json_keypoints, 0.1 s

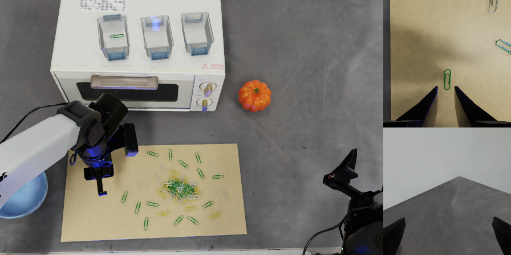R 210 -403 197, 91 -40 -7, -41 -86 -30, 88. L 260 140 34, -2 1 -100, -98 -18 2, 16. Camera -5 2 857, 41 -8 -91, -3 -100 7
{"right": {"points": [100.2, -354.4, 205.5, 231.5, -356.1, 212.7, 187.9, -449.4, 180.8]}, "left": {"points": [262.1, 138.5, 154.2, 242.1, 136.8, 34.5, 277.8, 143.2, 34.0]}}

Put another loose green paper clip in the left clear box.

{"right": {"points": [100.2, -354.5, 205.5, 231.5, -355.9, 212.7, 188.0, -449.2, 180.8]}, "left": {"points": [261.8, 139.0, 152.9, 240.6, 137.6, 33.3, 277.6, 143.9, 32.5]}}
